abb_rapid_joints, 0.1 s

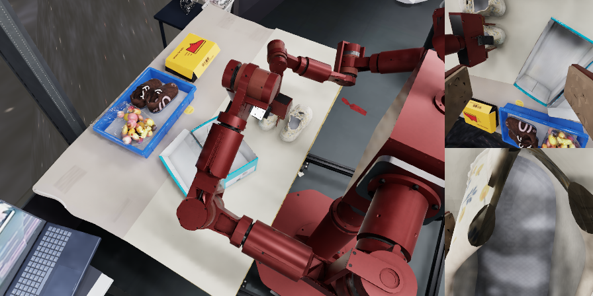R joints 148 -91 -123 -62 29 113 -58, 431 -160 28, 0 0 -100, 100 1 0, 74. L joints -1 86 -31 -88 -89 97 93, 406 84 334, 4 -40 -92, -5 92 -40, 62. Camera 159 593 1062, 29 -44 -85, -84 -54 -1
T_ROB_R: MoveAbsJ [147.7,-91.3,-122.7,-62.3,28.8,113.0,-58.3], vmax, fine, tool0;
T_ROB_R: g_MoveTo 74.0;
T_ROB_L: MoveAbsJ [-0.9,86.4,-30.6,-87.6,-89.2,97.1,92.5], vmax, fine, tool0;
T_ROB_L: g_MoveTo 61.9;

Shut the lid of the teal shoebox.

T_ROB_R: MoveAbsJ [151.3,-91.9,-120.6,-65.2,29.7,119.7,-57.1], vmax, fine, tool0;
T_ROB_L: MoveAbsJ [-0.3,86.4,-30.2,-87.6,-89.1,97.0,92.4], vmax, fine, tool0;
T_ROB_L: g_MoveTo 62.0;
